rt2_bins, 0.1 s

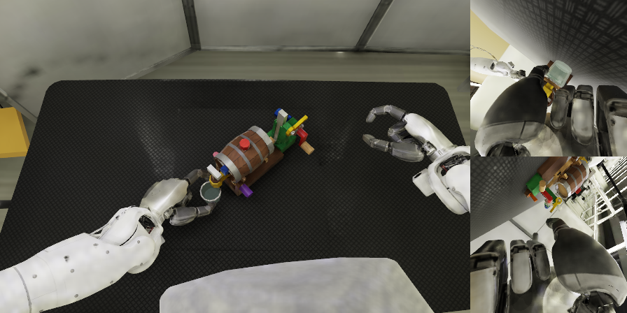R 547 -247 146, 29 82 -49, -95 31 -2, 35, tips -42 -75 200, -38 -115 199, -18 -77 99, 1 -78 93, 19 -85 82. L 426 119 34, 17 -71 -68, 98 22 2, 45, tips -51 72 198, -51 129 200, -21 74 101, -1 77 95, 18 83 84. Camera 176 52 786, 42 0 -91, 1 -100 0

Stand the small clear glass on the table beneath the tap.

0 128 128 128 128 128 128 156 128 128 128 128 128 128 128 128 128 128 128 128 128 128 128 129 127 128 128 128 128 255 128 128 128 128 128 128 128 128 128 128 128 128 128 128 128
